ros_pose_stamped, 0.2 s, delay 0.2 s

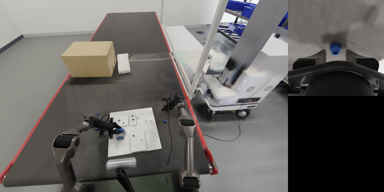R 570 -305 27, 31 20 -93, -52 86 1, 39. L 371 97 63, 6 -71 -70, -100 -7 -1, 32. Camera -122 -68 925, 69 -4 -72, -8 -100 -2
right_pose: {position: {x: 0.5699, y: -0.3054, z: 0.0270}, orientation: {x: -0.262, y: 0.947, z: 0.056, w: 0.180}}
right_gripper: {position: 0.0388}
left_pose: {position: {x: 0.3707, y: 0.0972, z: 0.0629}, orientation: {x: 0.674, y: -0.631, z: 0.285, w: 0.258}}
left_gripper: {position: 0.0317}

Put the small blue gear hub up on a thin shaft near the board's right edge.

right_pose: {position: {x: 0.5698, y: -0.3056, z: 0.0268}, orientation: {x: -0.262, y: 0.947, z: 0.056, w: 0.180}}
right_gripper: {position: 0.0000}
left_pose: {position: {x: 0.3687, y: 0.0955, z: 0.0569}, orientation: {x: 0.672, y: -0.633, z: 0.281, w: 0.261}}
left_gripper: {position: 0.0000}
